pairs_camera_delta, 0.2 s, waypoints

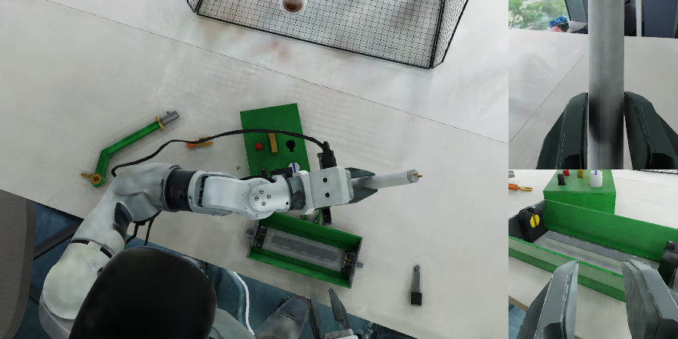R 113 210 792, -19 -89 42, 98 -19 4, 27. L 172 21 721, 97 -12 23, 14 99 -8, 20. Camera 889, -1 -28 -96

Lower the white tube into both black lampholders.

R: position x=+0 y=+0 z=+0 grip=-1 | L: position x=-10 y=+45 z=+37 rotation rx=-1.0 ry=-14.2 rz=+7.2 grip=-13
